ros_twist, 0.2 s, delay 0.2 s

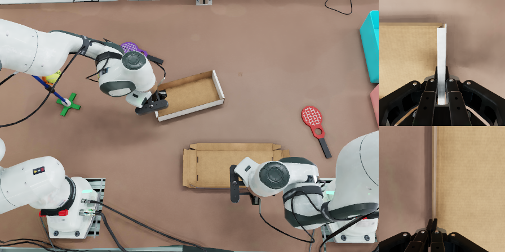R 27 -168 36, 0 0 -100, 100 -1 0, 4. L 379 220 35, 2 -1 -100, -29 96 -1, 9. Camera -65 22 1036, 33 4 -94, 1 -100 -4

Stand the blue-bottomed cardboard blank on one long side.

right_twist: {linear: {x: -0.002, y: 0.002, z: 0.001}, angular: {x: 0.00, y: 0.00, z: 0.00}}
right_gripper: {position: 0.000}
left_twist: {linear: {x: 0.001, y: 0.000, z: 0.002}, angular: {x: 0.00, y: 0.00, z: 0.00}}
left_gripper: {position: 0.000}
